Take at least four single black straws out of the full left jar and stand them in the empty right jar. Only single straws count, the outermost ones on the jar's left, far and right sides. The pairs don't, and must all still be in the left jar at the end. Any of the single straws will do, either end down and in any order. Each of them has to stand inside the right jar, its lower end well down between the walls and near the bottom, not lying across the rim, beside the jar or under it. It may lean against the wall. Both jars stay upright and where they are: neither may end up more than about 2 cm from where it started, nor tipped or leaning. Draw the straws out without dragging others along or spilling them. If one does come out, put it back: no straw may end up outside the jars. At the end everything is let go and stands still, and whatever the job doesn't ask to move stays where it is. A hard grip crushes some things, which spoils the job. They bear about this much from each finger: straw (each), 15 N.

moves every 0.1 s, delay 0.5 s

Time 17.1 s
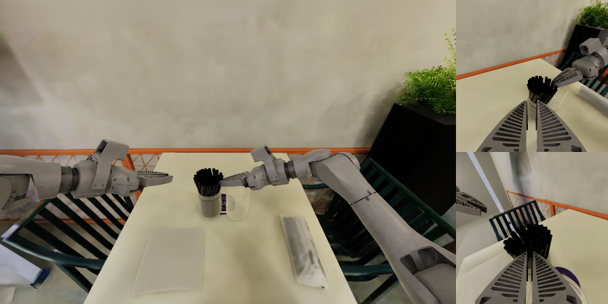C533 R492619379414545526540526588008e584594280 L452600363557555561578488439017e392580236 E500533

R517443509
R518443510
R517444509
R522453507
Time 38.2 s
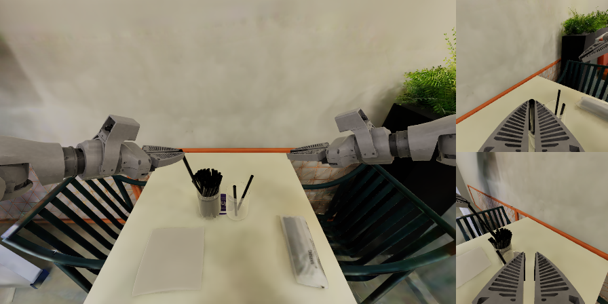C533 R548582373435549558567501574019e631559250 L465572362558543569572512432008e392581241 E500533

hold
hold
hold
hold
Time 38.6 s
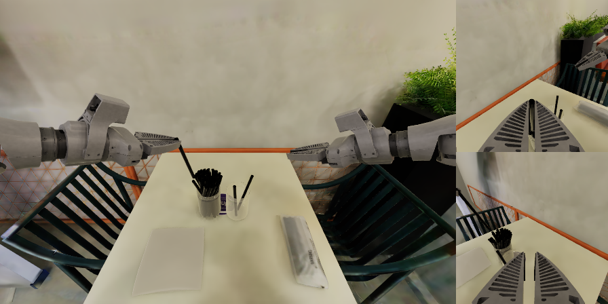C533 R548582373435549558567501574019e631559250 L465565361558543569572513432008e390577245 E500533

hold
hold
L501500501e501502499
L507498504500502498500e501501505
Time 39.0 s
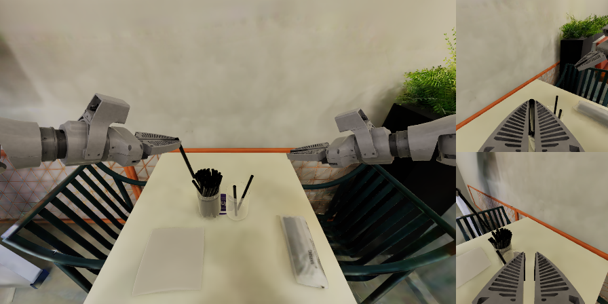C533 R548582373435549558567501574019e631559250 L465565360558543569572513432008e390577245 E500533

L516496507499505496500e502501514
L523491512500507495500e503499523
L528488516500509495500e503497531
L533487518499511495500e504494537
L537486519498512495500e504490542
L539486520498512496500e505486545
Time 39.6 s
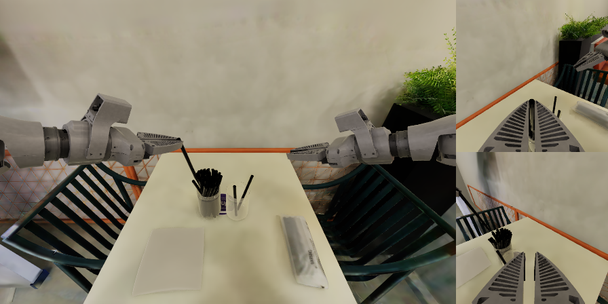C533 R548582373435549558567501574019e631559250 L469566361562543566569510429008e390577249 E500533

L539488520498512497500e507482546
L539491520498513499500e508477546
L537496519497512501500e508472546
L533499519497511503500e509468544
